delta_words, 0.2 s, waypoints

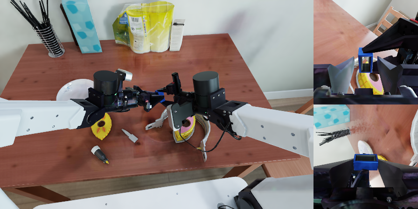R 17 458 375, -71 44 56, 21 88 -43, 40. L 4 459 374, 87 30 39, 49 -48 -72, 37. Camera 623, 0 80 60, 100 0 0

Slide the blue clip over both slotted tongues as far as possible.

R tipaway 0 close 40 L right 4 down 2 away 1 tipaway 0 close 37
